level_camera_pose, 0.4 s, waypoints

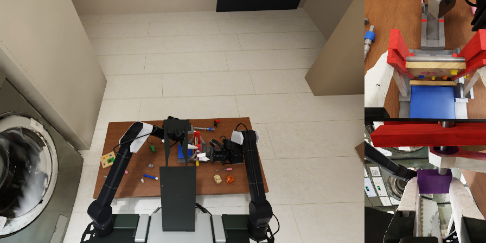R 76 1044 480, -100 5 -2, 5 100 -1, 33. L 53 1017 574, 88 47 1, 1 0 -100, 92. Camera 1455, -2 82 57, 100 2 0
R519761370400505498505600499033 L513754393588547501501500400092

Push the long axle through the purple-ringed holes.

R519761372400505499505600500000 L514755393588547500500499400051
